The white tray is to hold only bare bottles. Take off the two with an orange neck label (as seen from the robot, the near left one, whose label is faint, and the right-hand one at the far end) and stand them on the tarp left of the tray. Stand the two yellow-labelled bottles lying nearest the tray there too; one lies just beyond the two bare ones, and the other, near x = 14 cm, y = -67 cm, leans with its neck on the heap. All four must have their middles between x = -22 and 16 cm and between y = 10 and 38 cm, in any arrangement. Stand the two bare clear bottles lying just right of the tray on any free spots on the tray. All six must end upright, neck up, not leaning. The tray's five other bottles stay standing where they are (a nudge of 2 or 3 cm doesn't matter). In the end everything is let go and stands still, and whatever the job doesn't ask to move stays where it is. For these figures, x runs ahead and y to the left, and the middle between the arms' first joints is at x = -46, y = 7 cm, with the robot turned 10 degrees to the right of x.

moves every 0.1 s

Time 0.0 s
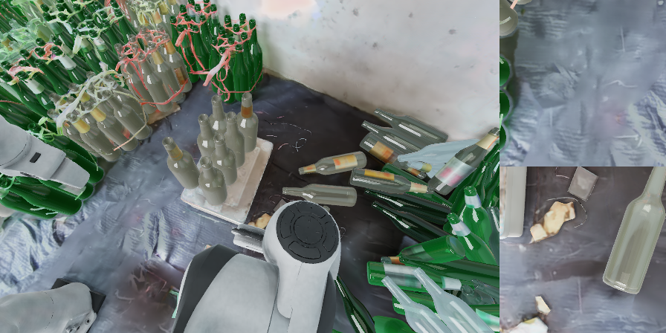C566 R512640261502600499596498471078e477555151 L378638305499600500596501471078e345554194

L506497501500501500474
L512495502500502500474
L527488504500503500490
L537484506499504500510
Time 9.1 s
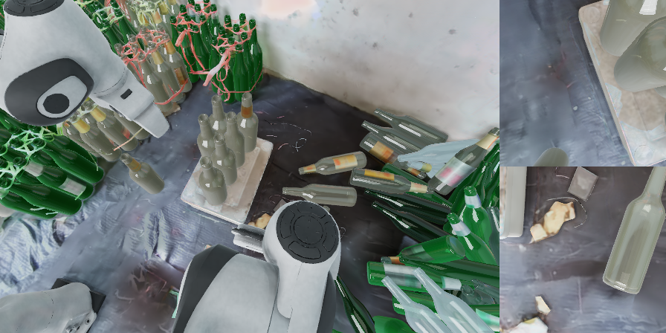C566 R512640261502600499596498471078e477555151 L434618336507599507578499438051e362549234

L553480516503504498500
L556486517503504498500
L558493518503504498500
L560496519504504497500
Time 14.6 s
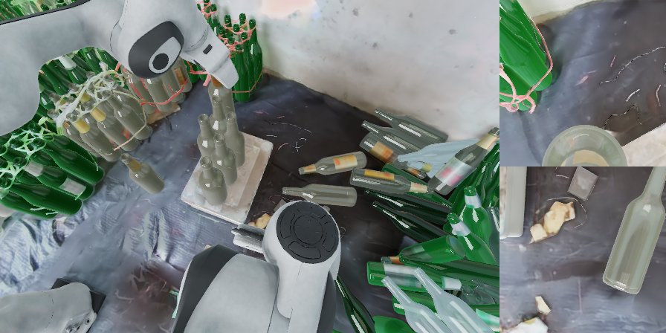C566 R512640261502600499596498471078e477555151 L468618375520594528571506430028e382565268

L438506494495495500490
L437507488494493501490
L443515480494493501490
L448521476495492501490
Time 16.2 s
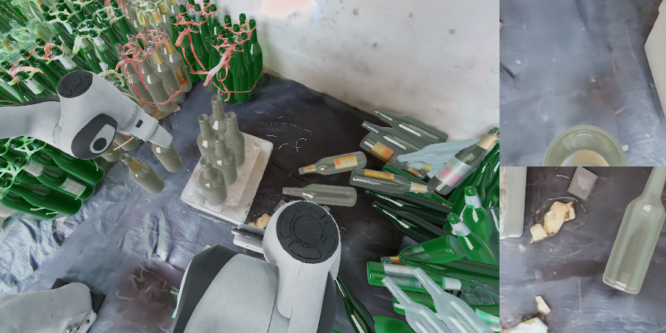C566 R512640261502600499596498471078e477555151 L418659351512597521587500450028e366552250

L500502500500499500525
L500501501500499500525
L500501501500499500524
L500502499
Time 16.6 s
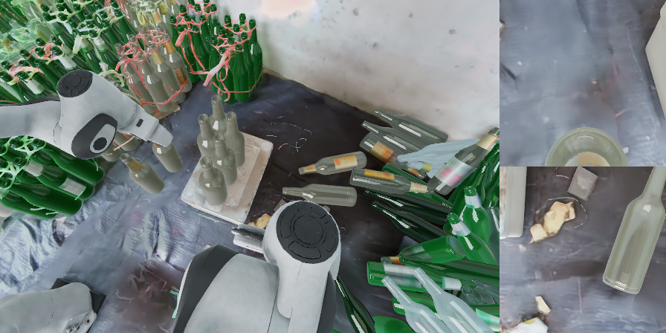C566 R512640261502600499596498471078e477555151 L418659351512597521587500451053e366552250

L499503499
L500502500
hold
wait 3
R503505501 L500495499
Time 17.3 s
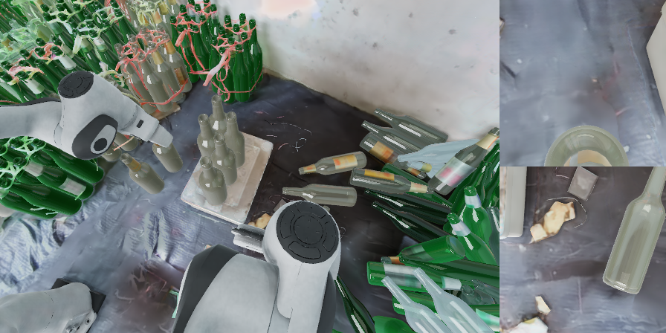C566 R512640261502600499596498471078e477554152 L418659351512597521587500451051e366552250

R506509502500502500500 L499490498
R514521506500504500500 L496476495499500501500
R520528509500505500500 L493466493
R528541512500507501500 L485454490495500502500
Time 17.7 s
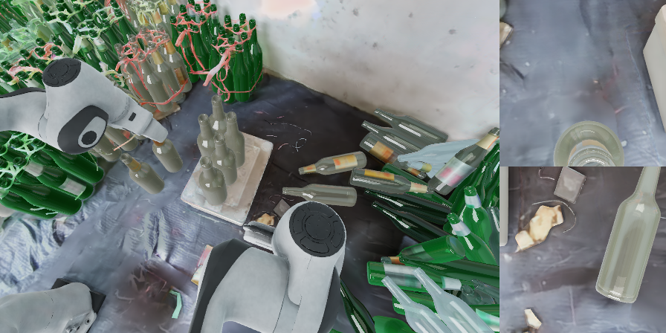C566 R518650263501600499594498465078e480551161 L416649349511597520587500452051e363550243

R532547514501509501500 L479450486493501503500
R536552516501510500500 L472448485491501505500
R536552517501510500500 L470450483489500506500
R535550517500509500500 L473461485490500505500
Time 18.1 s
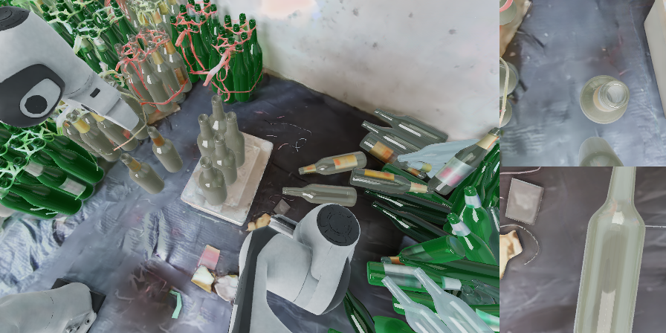C566 R533671269501600499587499451078e490548186 L404628343503600507587500451051e359548232

R534549516500509500500 L478467489492500504500
R527540514501508500500 L486481492494501503500
R522532511501506501500 L491487495496501502500
R515519507500504501500 L497495498
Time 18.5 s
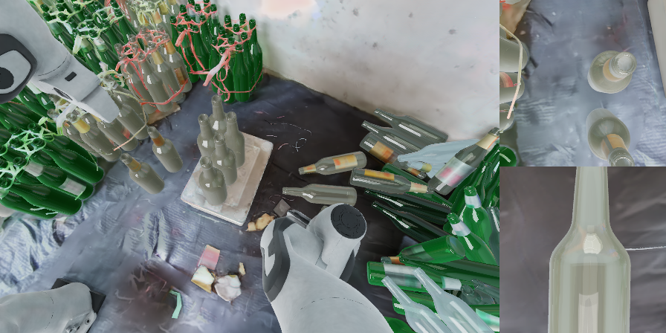C566 R543687273500600500582500442078e501552206 L399620341500600500587500451051e357548230

R511512505 L499499498
R504505503
R501502501
hold
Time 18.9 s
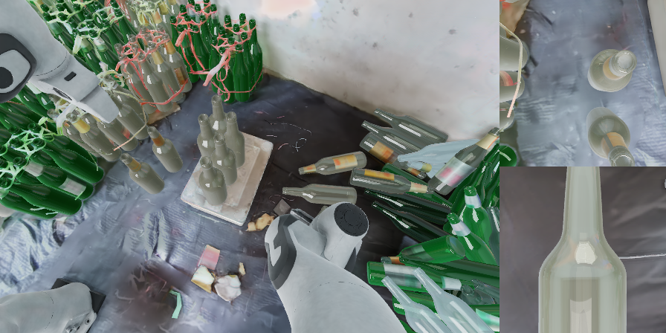C566 R545690274500600499581500442078e503554210 L399620341499600500587500451051e357548230

hold
hold
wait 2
R501506501
R502513503
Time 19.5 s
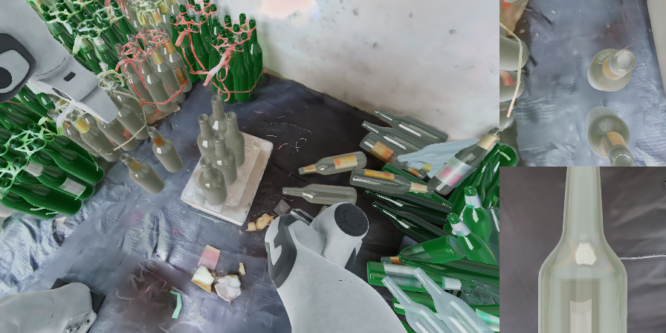C566 R545691274500600500581500442078e504555211 L399620340500600500587500451051e357548229

R503526505
R504534507
R503533506
R502527504
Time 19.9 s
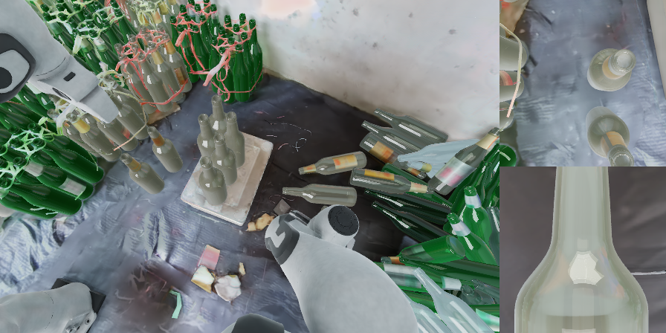C566 R547704276500600499581500442078e509561222 L399620340500600500587500451051e357548229

R501519502
R500518501
R500514501
R500510501
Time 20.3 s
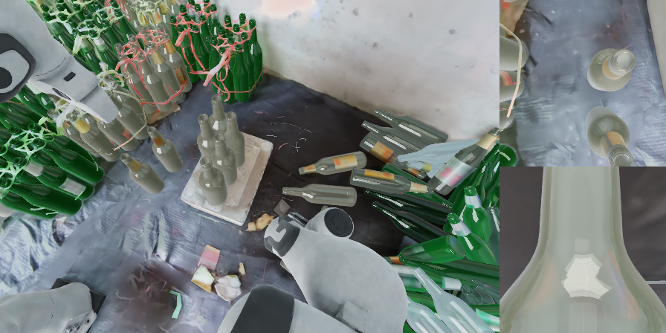C566 R547711276500600499581500442078e512565227 L399620340500600500587500451051e357548229

R500503501501500500460
R500501501501501500460
R500501500500500500460
R499501500500500500460
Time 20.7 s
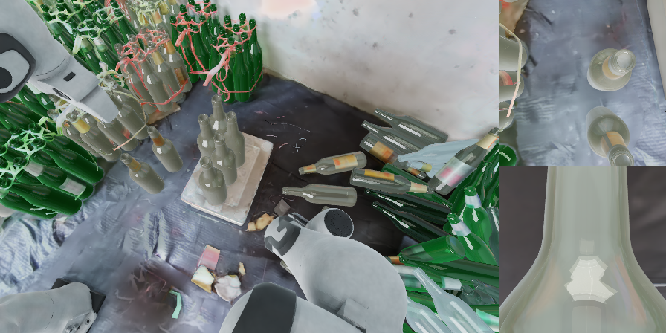C566 R547711277500600500581500441066e512565226 L399620340500600500587500451051e357548229

R499489500500500500460
R499478500
R499452500
R500436499
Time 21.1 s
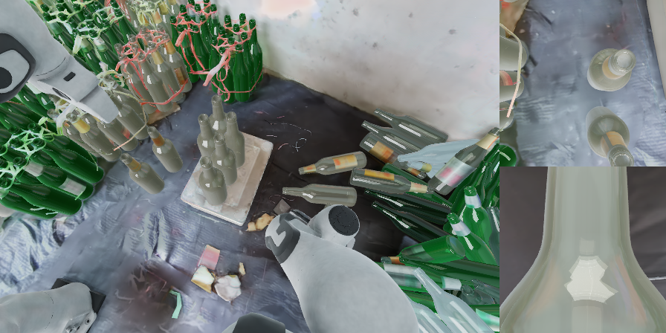C566 R547699277500600501581500441066e508559220 L399620340500600500587500451051e357548229

R500446498
R499466498
R499491499
R500497500
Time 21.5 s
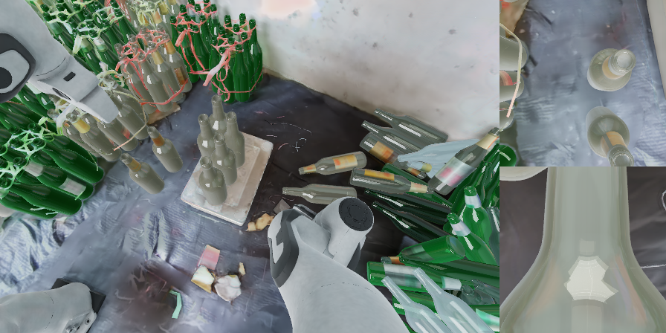C566 R547687277500600500581500441066e503553209 L399620340500600500587500451051e357548229

R501498500
R501498499
R500498500
R500498500
R500498500
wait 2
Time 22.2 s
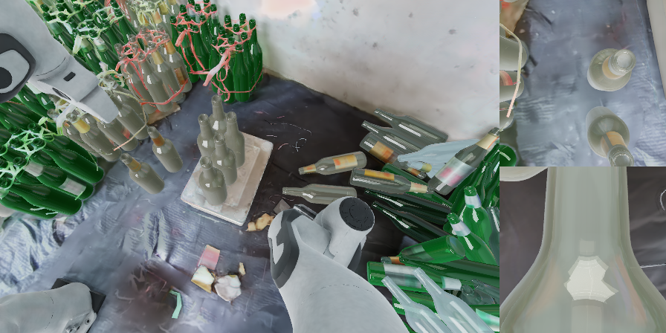C566 R547686277500600500581500441066e502553208 L399620340500600500587500451051e357548229

hold
R498498501502498501490
R497496502503496503490
R493490505507490507490
R490487507510486509490
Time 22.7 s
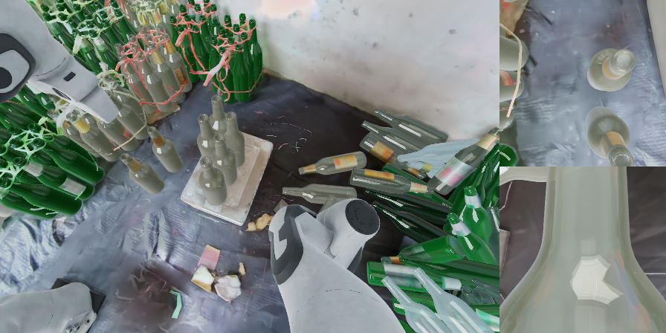C566 R545684278494600506587509451066e501552206 L399620340500600500587500451051e357548229

R486481509514482513490
R483480510516478515490
R482477512518476517490
R484476513518476517490
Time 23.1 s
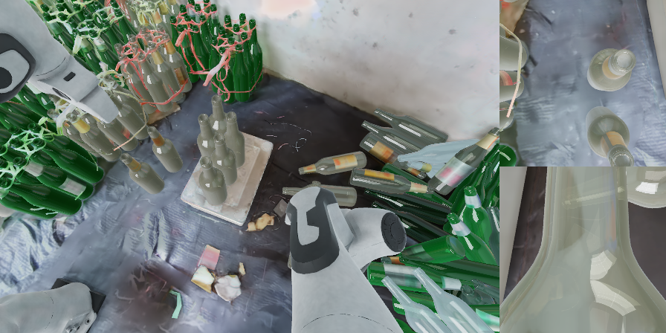C566 R537674283468592522592536487066e499551202 L399620340500600500587500451051e357548229

R483476512518476517490
R484477512518477516490
R484478513519479515490
R483480513521480514490
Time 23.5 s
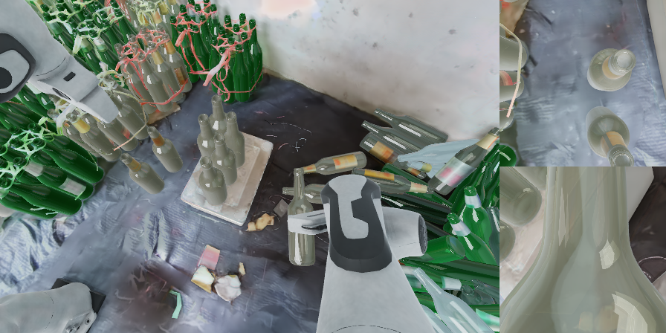C566 R530664288439574529579553530066e501551201 L399620340500600500587500451051e357548229

R482481514525483513490
R482481513527486512490
R481481514529489511490
R480482514529490511490
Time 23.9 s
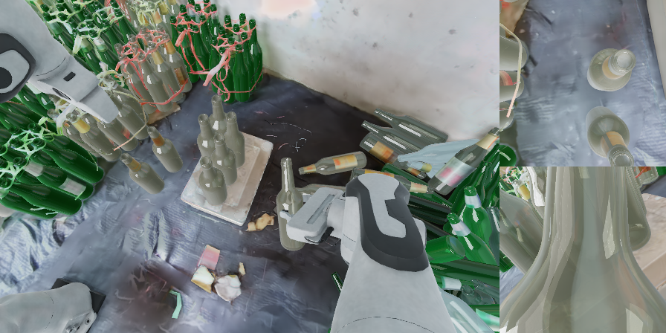C566 R521655293421548539560544567066e504552204 L399620340500600500587500451051e357548229

R480483515530491512490
R481483514530491512490
R480484515529492511490
R477484515527492510490
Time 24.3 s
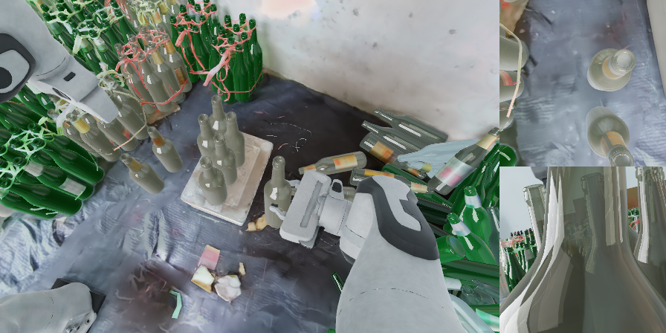C566 R511648298410516541543517588066e507554209 L399620340500600500587500451051e357548229

R468488518522493508490
R463492520517495507490
R460500519510497504490
R462505518505499502490
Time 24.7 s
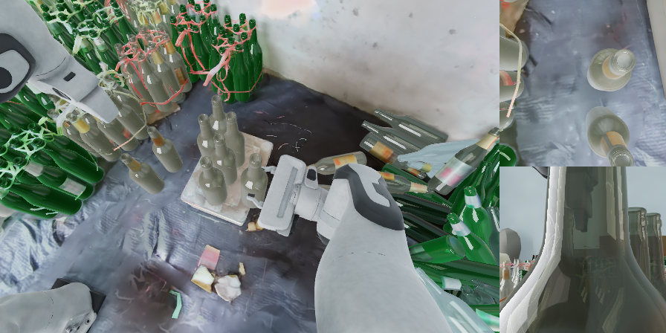C566 R495645306406501535535501594066e508557215 L399620340500600500587500451051e357548229

R473512513
R479514510
R491515505
R498514503
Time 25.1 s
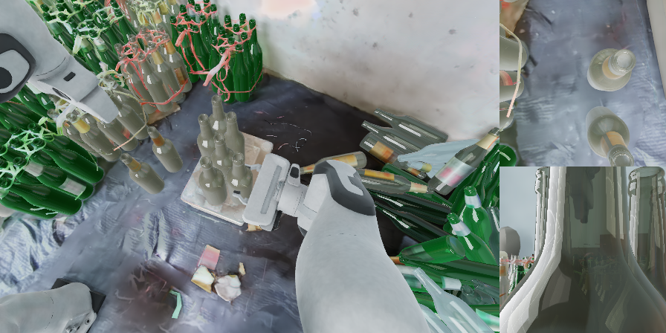C566 R488650309406500535535500594066e507558219 L399620340500600500587500451051e357548229

R501511502
R501508502
R501504502
R501502502
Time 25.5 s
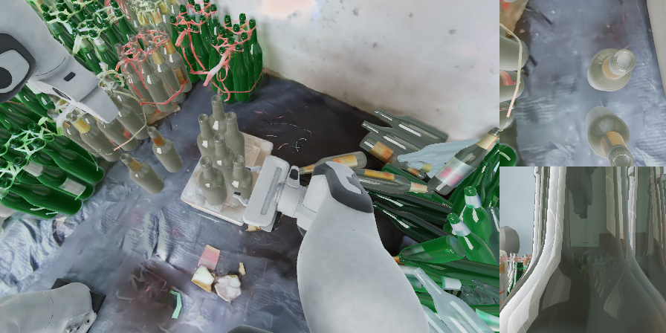C566 R488653309407500536536500593066e508560220 L399620340500600500587500451051e357548229

R501502501500501500514
R501502501500501501512
R501502501500501501512
R501502501
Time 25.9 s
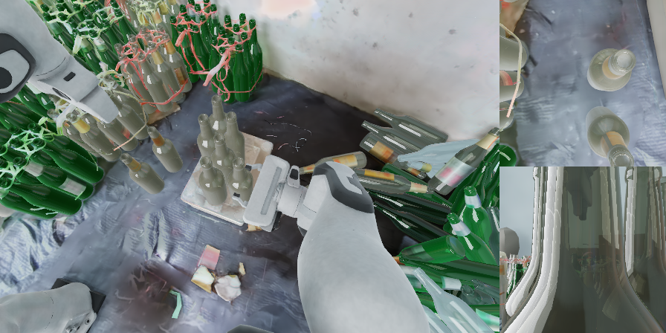C566 R488653309407500536536500593079e508560220 L399620340500600500587500451051e357548229

R501504501
R500502500
R500501500
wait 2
R504500499
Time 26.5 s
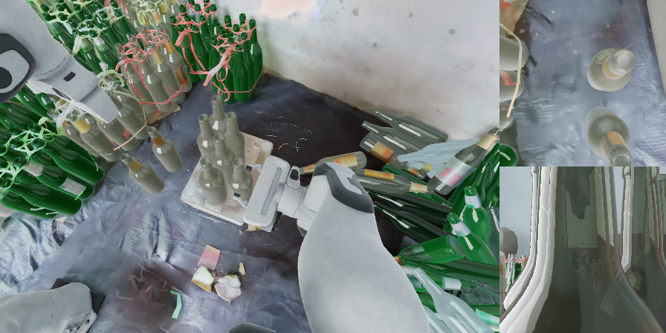C566 R488653309407500536536500593078e509560221 L399620340500600500587500451051e357548229

R508500497
R518500493500499499500
R525499490
R536502492499499493500
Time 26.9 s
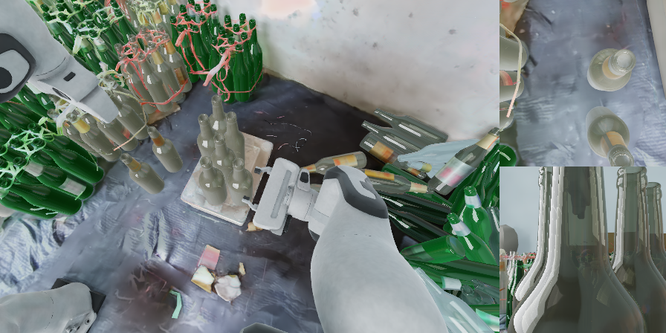C566 R497654306407502536536499593078e511560220 L399620340500600500587500451051e357548229

R541507494497499488500
R543513501495498479500
R541516504494497474500
R541521509493497469500
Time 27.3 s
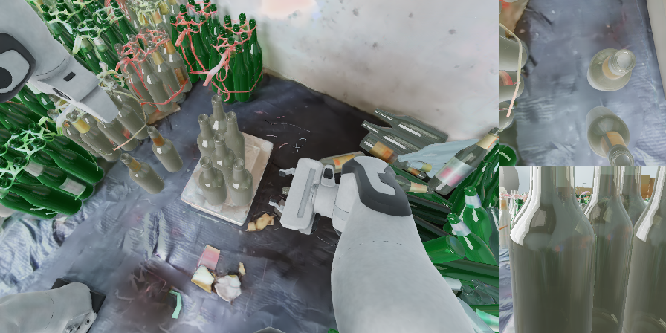C566 R515660307412535533533494594078e511560218 L399620340500600500587500451051e357548229

R541523510492497468500
R544527510491497466500
R544528510491496467500
R544531511491495467500
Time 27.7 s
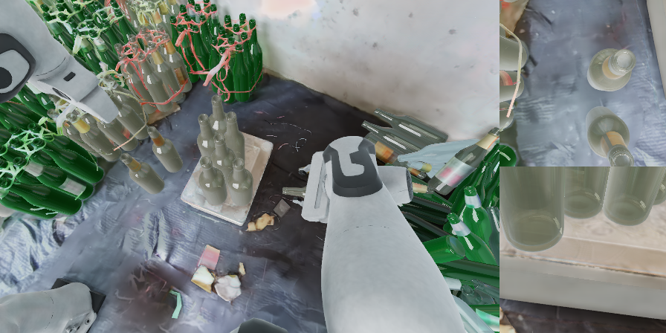C566 R534671311440576523524491597078e509561221 L399620340500600500587500451051e357548229

R545533511490495467500
R544534510489495468500
R544533510489495468500
R538528508491496473500
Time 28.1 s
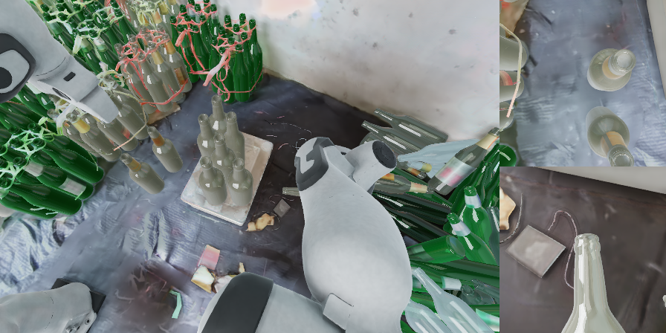C566 R552685316480598507513496599078e508567231 L399620340500600500587500451051e357548229

R532522507493497478500
R521513504495498486500
R515508503496499490500
R506502501498499495500
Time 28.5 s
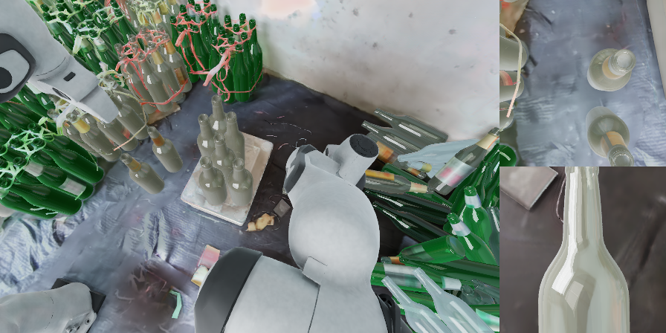C566 R560691318499600500510500600078e507571237 L399620340500600500587500451051e357548229

R503500500
hold
R501499499
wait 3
R500506499
R500512499
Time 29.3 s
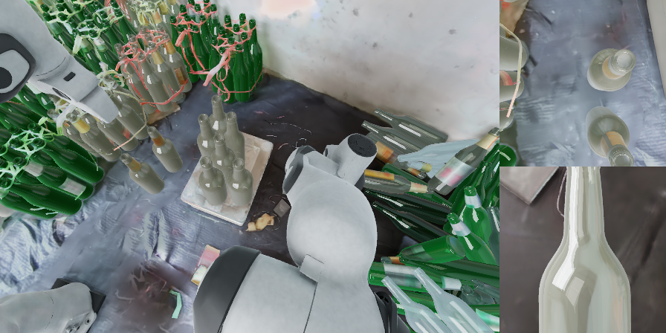C566 R560692317500600499510500600078e507572238 L399620340500600500587500451051e357548229

R501525501
R500533503501499501500
R501532503
R501526503
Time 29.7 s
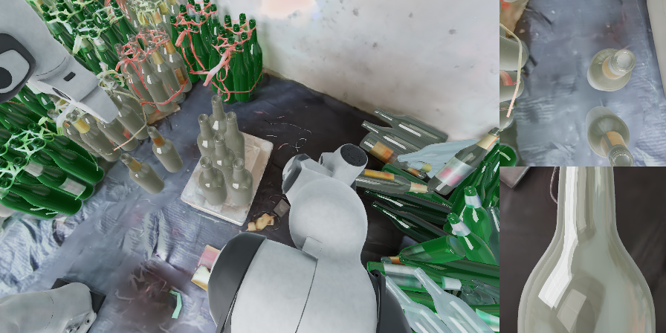C566 R560704317500600500509500600078e509578243 L399620340500600500587500451051e357548229

R500519503
R499519502
R501514501
R502509502
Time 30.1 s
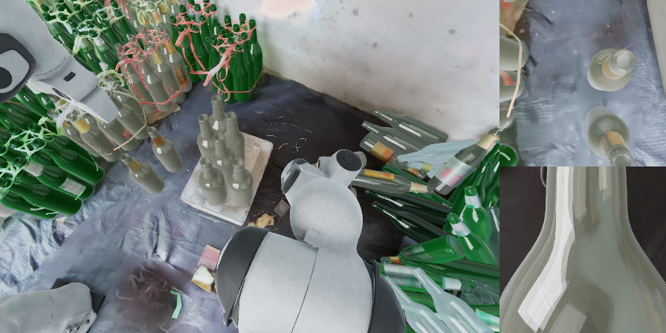C566 R560711317500600500509500600078e511582246 L399620340500600500587500451051e357548229

R501503503500500500460
R499502502500500500460
R499502501500500500460
R499502501500500500460
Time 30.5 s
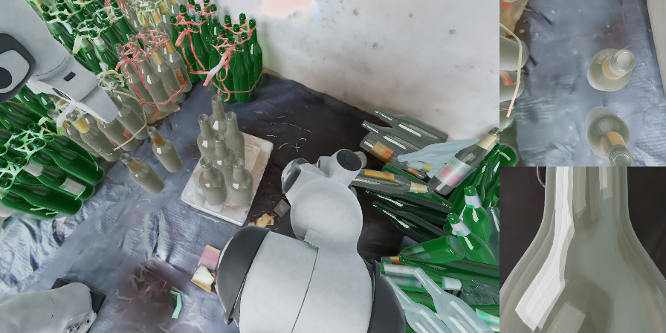C566 R561711318500600500509500600066e511582245 L399620340500600500587500451051e357548229

R499490501500500500460
R499479501
R500453500
R501435499
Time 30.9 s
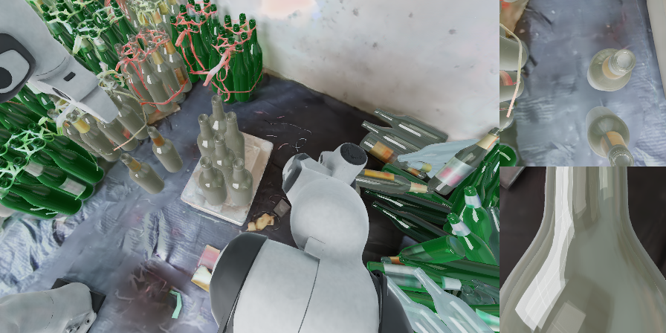C566 R560699318500600500508500600066e509577242 L399620340500600500587500451051e357548229

R501445498
R500466499
R500492499
R500498500
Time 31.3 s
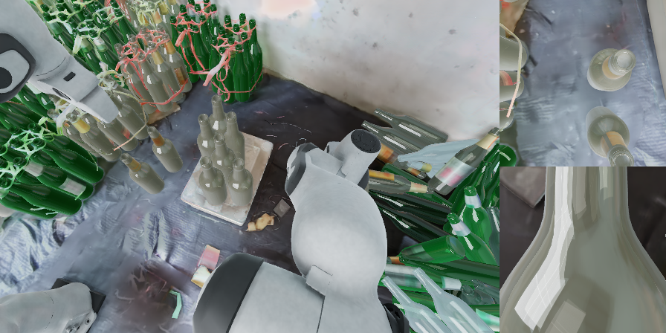C566 R560687318500600500508500600066e507570235 L399620340500600500587500451051e357548229

R501498500
R501497500
R501497500
R500498500
